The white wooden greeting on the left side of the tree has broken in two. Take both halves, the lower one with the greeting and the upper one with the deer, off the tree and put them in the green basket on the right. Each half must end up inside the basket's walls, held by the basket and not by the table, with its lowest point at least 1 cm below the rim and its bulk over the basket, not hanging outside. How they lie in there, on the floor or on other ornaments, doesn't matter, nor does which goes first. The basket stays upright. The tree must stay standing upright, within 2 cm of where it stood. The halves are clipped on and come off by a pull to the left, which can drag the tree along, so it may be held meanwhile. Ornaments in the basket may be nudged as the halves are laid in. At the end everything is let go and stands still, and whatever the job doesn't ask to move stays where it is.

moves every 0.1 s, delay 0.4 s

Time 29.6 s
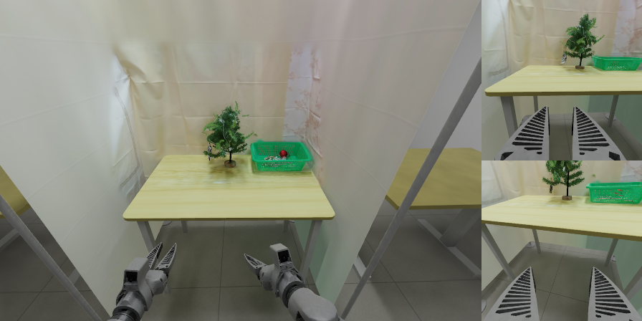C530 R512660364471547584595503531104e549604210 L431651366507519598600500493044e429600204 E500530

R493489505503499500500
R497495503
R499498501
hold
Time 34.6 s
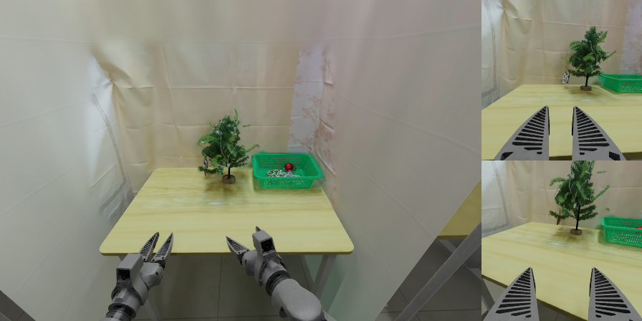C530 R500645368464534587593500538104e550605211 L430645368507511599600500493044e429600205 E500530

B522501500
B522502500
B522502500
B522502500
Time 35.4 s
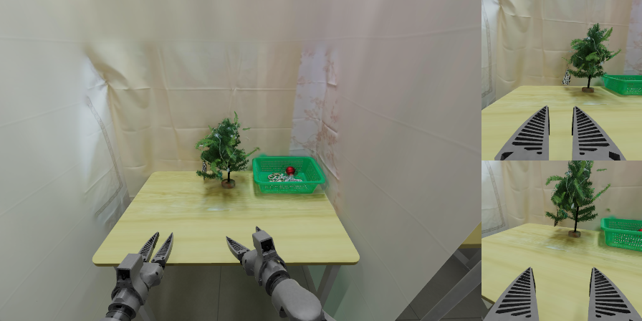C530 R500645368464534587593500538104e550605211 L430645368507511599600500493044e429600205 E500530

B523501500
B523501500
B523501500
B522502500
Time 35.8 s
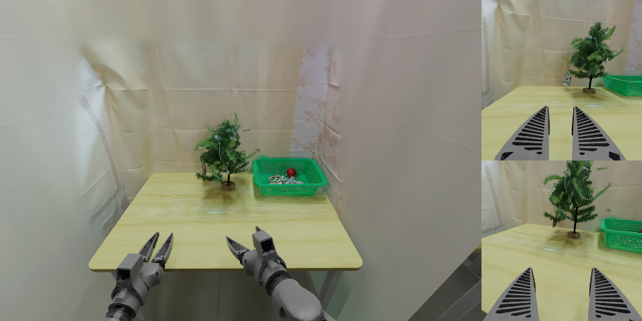C530 R500645368464534587593500538104e550605211 L430645368507511599600500493044e429600205 E500530

B522502500
B522502500
B522501500
B522501500
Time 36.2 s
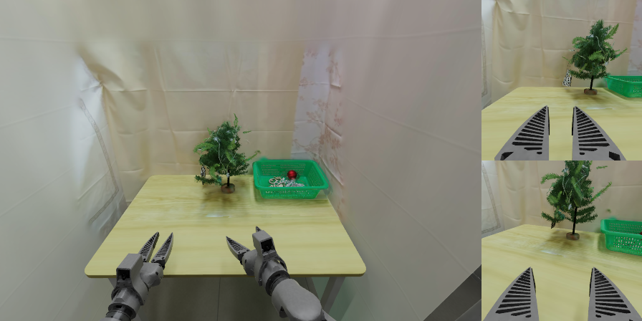C530 R500645368464534587593500538104e549605211 L430645368507511599600500493044e429600205 E500530

B523501500
B523501500
B523501500
B522502500
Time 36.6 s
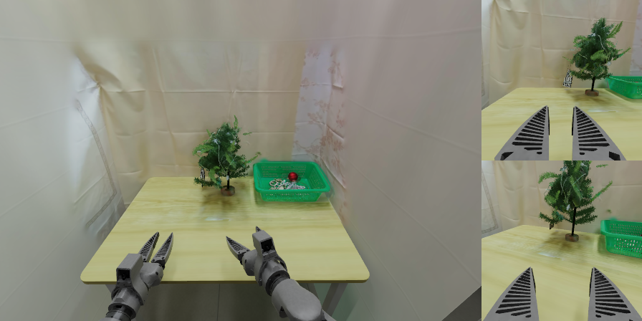C530 R500645368464534587593500538104e550605211 L430645368507511599600500493044e429600205 E500530

B522502500
B522502500
B522501500
B522501500
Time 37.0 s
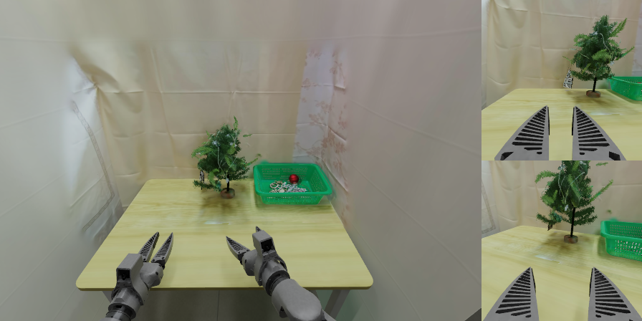C530 R500645368464534587593500538104e549605211 L430645368507511599600500493044e429600205 E500530

B522501500
B522501500
B523501500
B523501500
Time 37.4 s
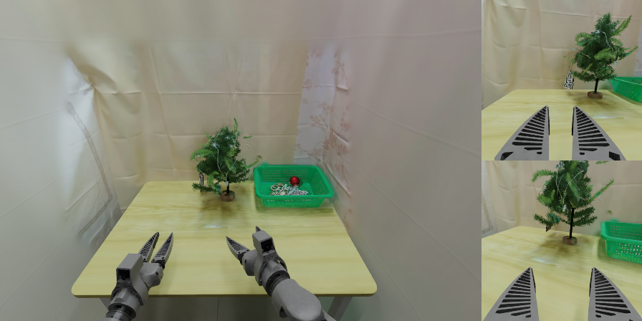C530 R500645368464534587593500538104e550605211 L430645368507511599600500493044e429600205 E500530

B523502500
B523502500
B522502500
B522502500
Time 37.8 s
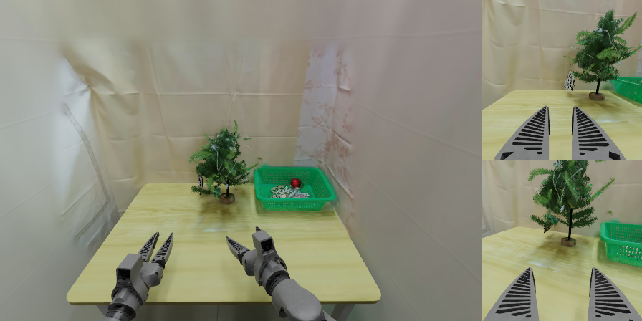C530 R500645368464534587593500538104e549605211 L430645368507511599600500493044e429600205 E500530

B522501500
B522501500
B522501500
B522501500
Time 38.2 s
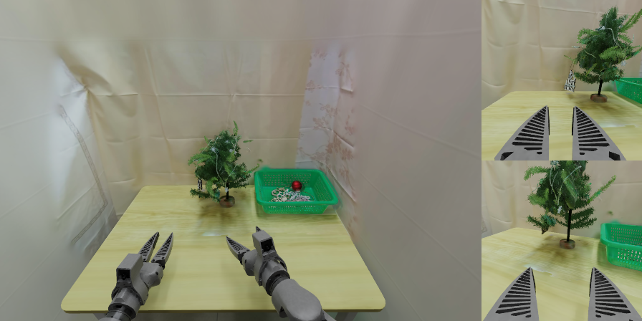C530 R500645368464534587593500538104e550605211 L430645368507511599600500493044e429600205 E500530

B522501500
B522501500
B523502500
B523502500
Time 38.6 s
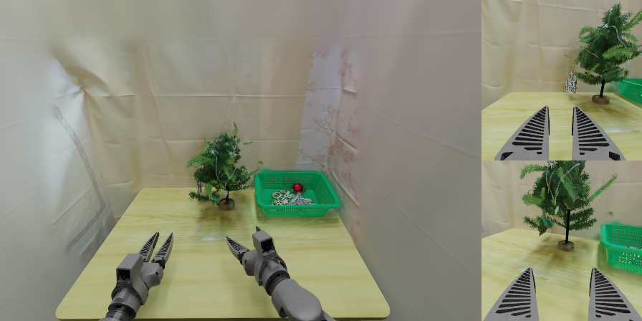C530 R500645368464534587593500538104e550605211 L430645368507511599600500493044e429600205 E500530

B523502500
B523502500
B522501500
B522501500
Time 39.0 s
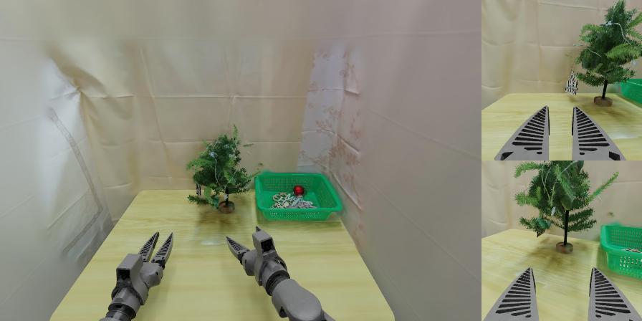C530 R500645368464534587593500538104e550605211 L430645368507511599600500493044e429600205 E500530

B522501500
B522501500
B517501500
B512501500
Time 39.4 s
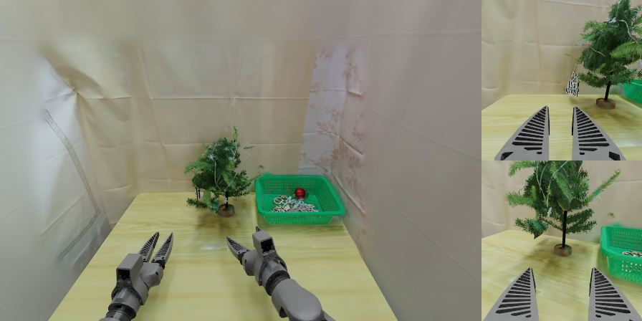C530 R500645368464534587593500538104e550605211 L430645368507511599600500493044e429600205 E500530

B508501500
hold
hold
hold
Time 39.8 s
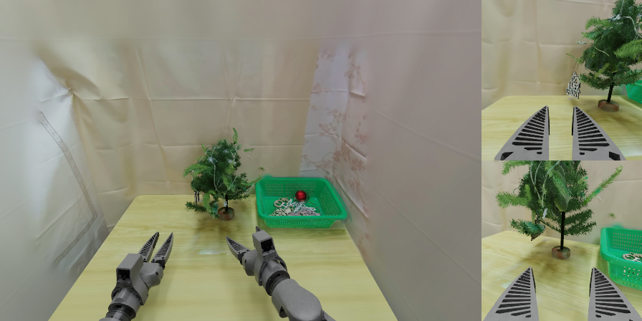C530 R500645368464534587593500538104e550605211 L430645368507511599600500493044e429600205 E500530

hold
hold
R495505511500499500500 L513502512502496501500
R490510522500498500500 L527503522504491502500
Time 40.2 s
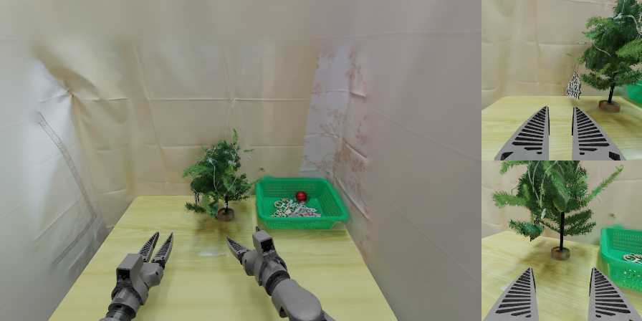C530 R500645368464534587593500538104e549605213 L430645368507511599600500493044e431602207 E500530

R485511531501497500500 L543502535505486502500
R485512535501497500500 L550502544506482502500
R484511536500497500500 L546499549507484501500
R485511536500497501500 L538498551506487500500e523511576
R488508529 L518496542504493500500e502505559
R492505523 L501494533
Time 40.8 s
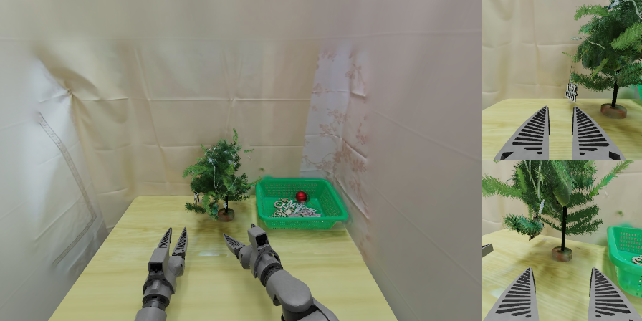C530 R495650379462534586591500541104e548607222 L445647379488505599599505512044e442607219 E500530

R496502513 L496497517
R499499505 L499499506
L499501501
hold
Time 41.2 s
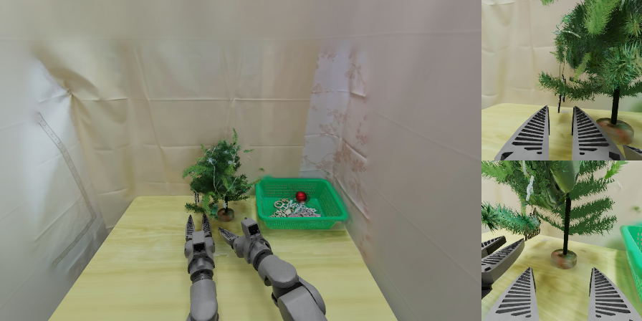C530 R490655390459534585590500544104e545609234 L454647395476500597597504524044e450611239 E500530

hold
R498504512500498500496 L497501512499498500496
R495507524 L495500523499496500500
R494508531501498500500 L495499531
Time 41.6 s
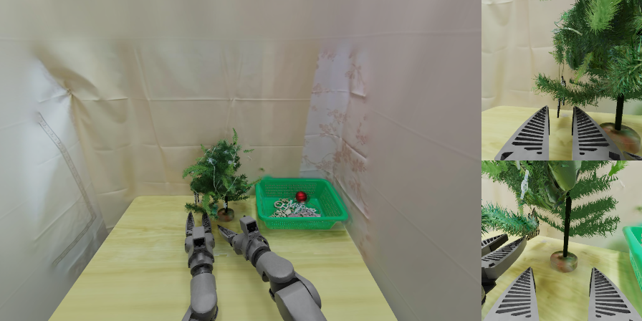C530 R489654391459533585590500544104e544608238 L454647397476499597597504524044e450610244 E500530

R490507532501497500500 L495499533e490495540
R488508531 L492497533e487493540
R487507531 L489496533
R487506527 L492496529
R489504524 L494496525
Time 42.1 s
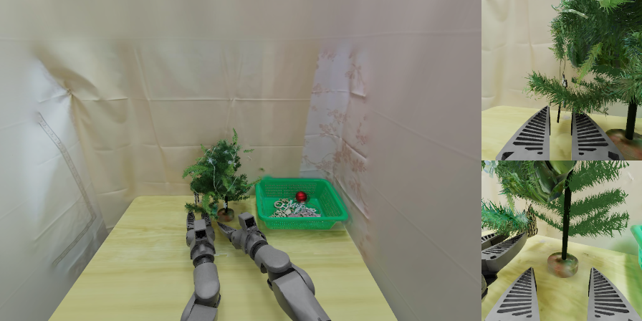C530 R486659401456534583588500547100e543607248 L452648407473501596596504527041e449609254 E500530

R493501514500500500462 L497497515501500500489
R498498506500500500462 L499497506501500500489
R500500501500500500483
R500501500500500500484
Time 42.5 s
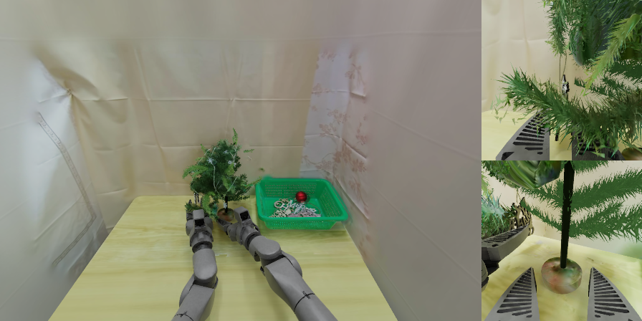C530 R482663411456534583588500547100e540605260 L448648418473500596596505527041e446606266 E500530

R500500500500500500484
R500500500500500500484
L499501500500500500471
L500501500500500500471
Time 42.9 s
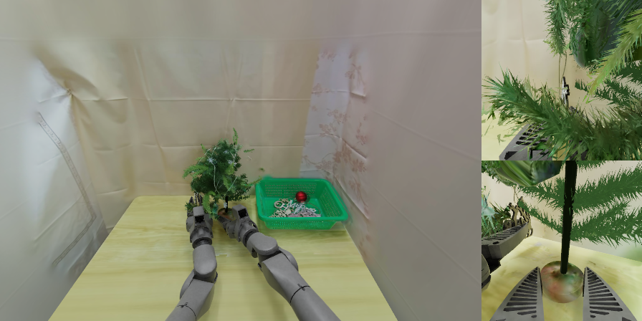C530 R481662412456533583588499547079e539603263 L448647420473500596596504527029e446605269 E500530

L500501500499500500489
L500502500499500500493
L501503499499500500493
L502504499500500500493
L502503499
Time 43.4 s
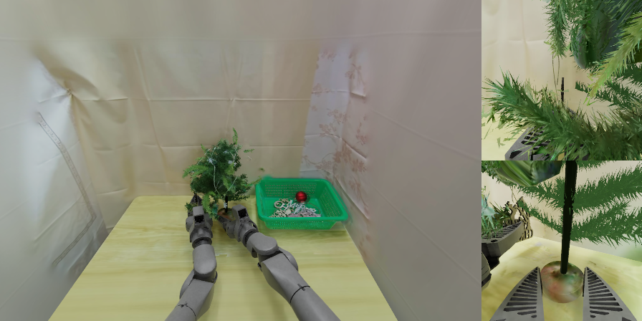C530 R481662412456533583588499547079e539603263 L447646420472499596596504528008e446605269 E500530

L503501500
L503500501
L503500501
L503500500
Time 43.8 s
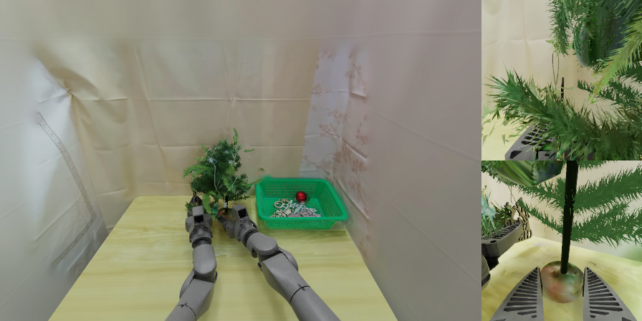C530 R481662412456533583588499547078e539603263 L447647419472500596596504528008e446605270 E500530

L503500500
L503500500
L503501500
L503501500
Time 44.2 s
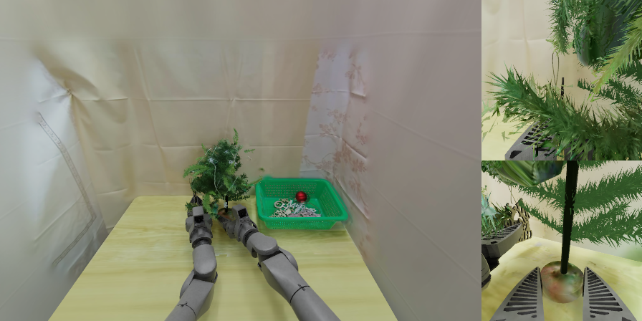C530 R481662412456533583588499547078e539603263 L447647420472499596596504528008e446605270 E500530

L503501500
L503500500
L503500500
L503500500
L503501500
L503502500
L503503499
L503503499
L503502500
L503502500
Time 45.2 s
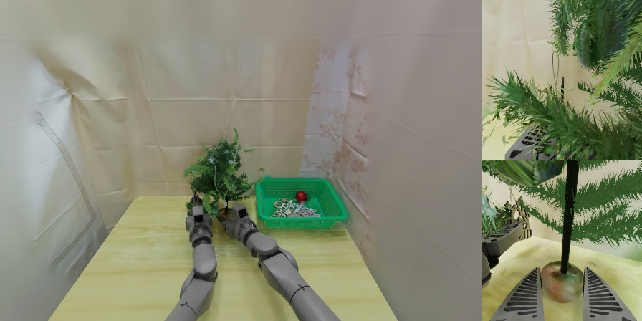C530 R481662412456533583588499547078e539603263 L447646420472499596596504528008e446605270 E500530

L503502500
L503502500
L503501500
L497500498
L491500497
L484504491
L481505488
L476505478
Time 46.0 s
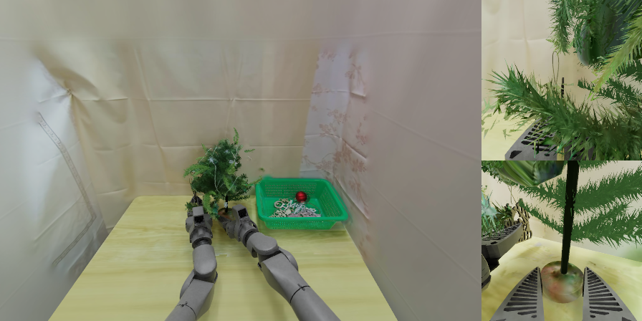C530 R481662412456533583588499547078e539603263 L447646420472499596596504528008e445605269 E500530

L472505469
L478507469
L486508473
L495506485
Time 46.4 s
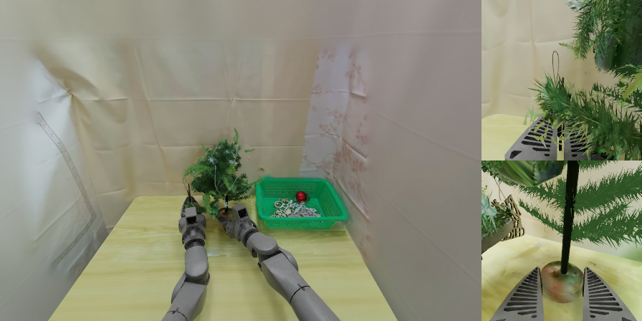C530 R481662412456533583588499547078e539603263 L439644416472498596596503528008e443607262 E500530

L499506493
L501505498
L501504499
L502504499
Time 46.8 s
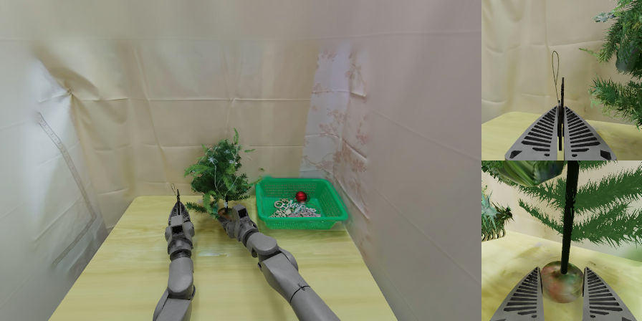C530 R481662412456533583588499547078e539603263 L431645406472498596596504528008e439609251 E500530

L502504499
L501504499
L502504499
L502504499
L501504499
L502504499
L502505499
L501505499
L501504499
L502503499
L502503499
L502503499
